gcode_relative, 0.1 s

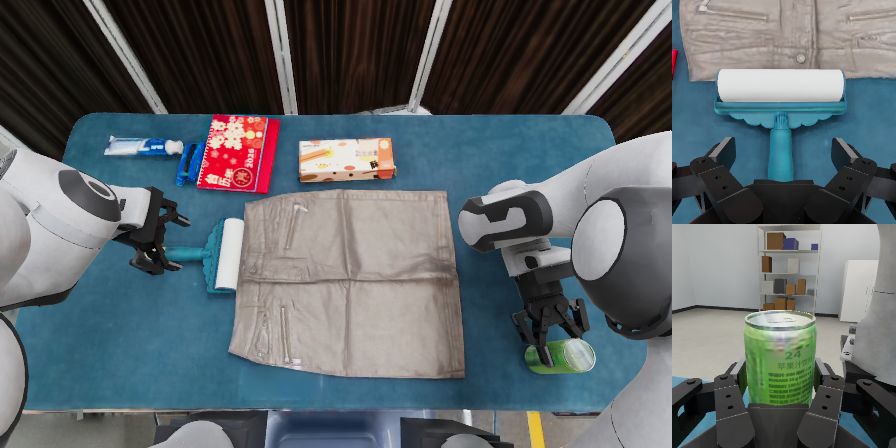R 216 -411 101, -96 -26 -11, -27 96 2, 54. L 396 328 91, 0 -42 -91, -100 -1 1, 85. Camera 153 6 858, 37 1 -93, 4 -100 1

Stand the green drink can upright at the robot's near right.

T1 G91 G1 X-0.4 Y-0.1 Z-0.1 A0.0 B0.0 C0.0 S13.5
